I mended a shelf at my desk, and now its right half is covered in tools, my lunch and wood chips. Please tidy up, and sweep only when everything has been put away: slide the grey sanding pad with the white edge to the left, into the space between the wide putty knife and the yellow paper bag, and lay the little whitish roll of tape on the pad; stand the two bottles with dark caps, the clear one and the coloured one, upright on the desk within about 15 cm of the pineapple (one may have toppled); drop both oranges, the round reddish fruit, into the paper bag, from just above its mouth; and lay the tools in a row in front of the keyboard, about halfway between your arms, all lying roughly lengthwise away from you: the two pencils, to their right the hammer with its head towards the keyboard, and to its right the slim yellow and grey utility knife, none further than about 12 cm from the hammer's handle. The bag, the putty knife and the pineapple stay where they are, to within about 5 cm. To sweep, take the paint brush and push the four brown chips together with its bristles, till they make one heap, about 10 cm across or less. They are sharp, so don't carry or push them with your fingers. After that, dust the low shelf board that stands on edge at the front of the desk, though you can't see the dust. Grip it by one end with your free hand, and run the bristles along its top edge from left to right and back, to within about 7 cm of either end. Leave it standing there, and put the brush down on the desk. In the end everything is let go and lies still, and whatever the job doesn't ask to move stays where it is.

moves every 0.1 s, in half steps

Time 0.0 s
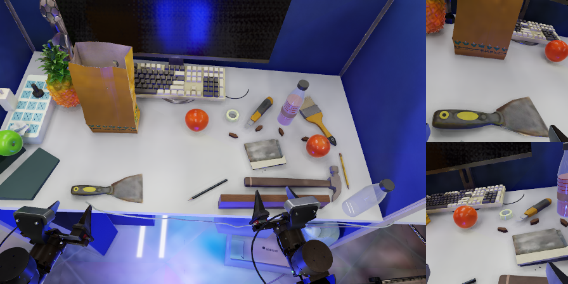C559 R555667318475507597595519524088 L433677307522522595595474484088

R516494497500502498500
R530486494500504496500
R569478484498510492500
R599474478499516488500
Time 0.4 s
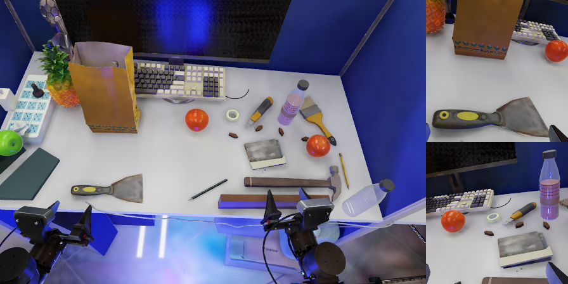C559 R562665317480506598597518519088 L433677307522522595595474484088

R618500471495520486500
R618524469495518484500
R620538469495516486500
R620542471497514484500
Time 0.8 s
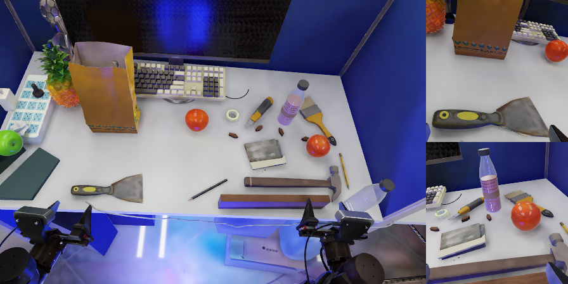C559 R592670311502512599599514497088 L433677307522522595595474484088

R624536471501514480495
R628532471503516476495
R626522473501514474500
R622512475502512472500
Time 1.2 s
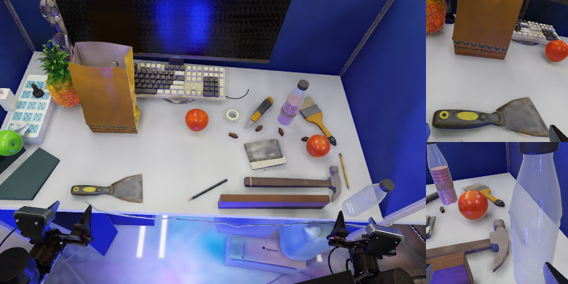C559 R616678305514513598599508485084 L433677307522522595595474484088

R591504483501508476500
R559502487501504484500
R524496495501500490500
R506498498
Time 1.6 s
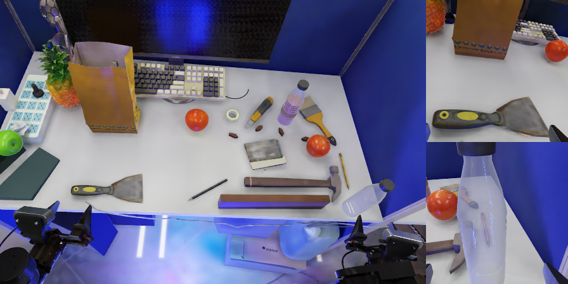C559 R627679303518512598598501482084 L433677307522522595595474484088

R498498500
hold
hold
R497500510
R499500522
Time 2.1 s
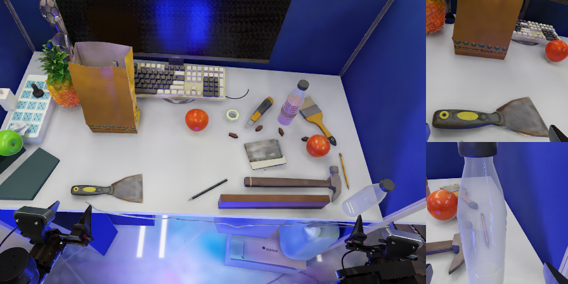C559 R627678304518512598598500482084 L433677307522522595595474484088

R503504548
R508506569
R514502571
R518498565
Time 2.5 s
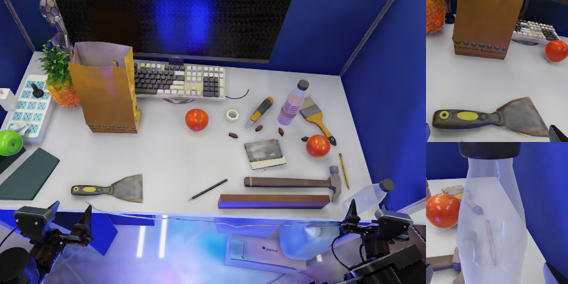C559 R627680317516512598599500484084 L433677307522522595595474484088

R515500549
R514500535
R509500517502502500460
R508498504502502500460
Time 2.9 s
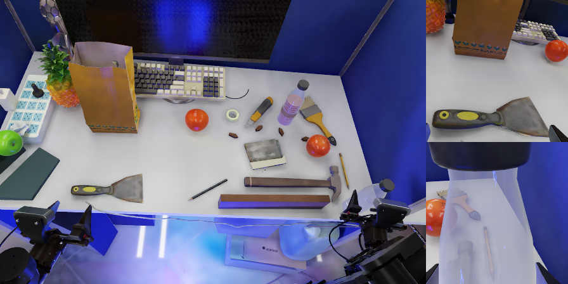C559 R628681323516512598599500484071 L433677307522522595595474484088

R504498500502502500460
R504496500500502500460
R504496500500502498460
R502496500500502498460
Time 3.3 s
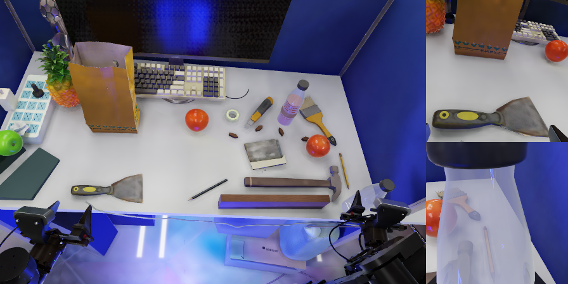C559 R628681323516512598599500483053 L433677307522522595595474484088

R502482500
R502468498
R475454483500496498490
R450448465500492500490
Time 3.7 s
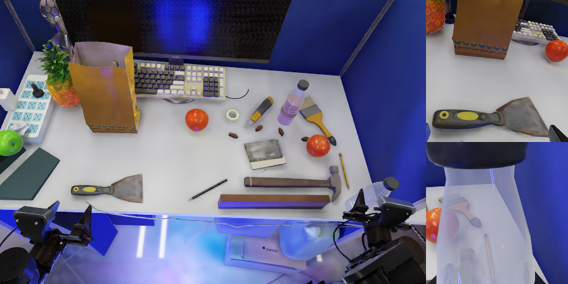C559 R626673321516511598599499484053 L433677307522522595595474484088

R409460443500484502490
R386476427498480504490
R368486430496470504490
R361488438496464506490
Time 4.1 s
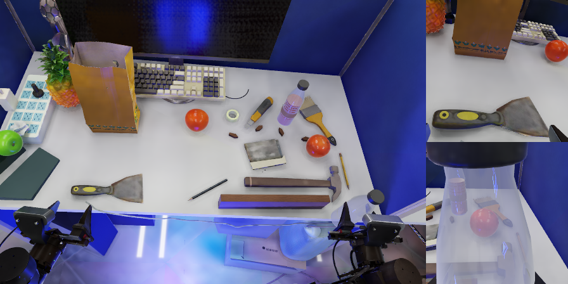C559 R606666308504511599600495497053 L433677307522522595595474484088

R350492457495454510490
R341488477497446510490
R393494486500462506490
R392486498502454502490
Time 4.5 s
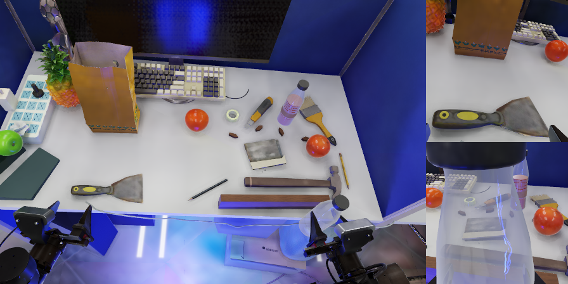C559 R582665304475514596597501525053 L433677307522522595595474484088

R369476511504438498490
R349468521506428498490
R358466530502436506490
R366464536497448512490 L510494509498508504500
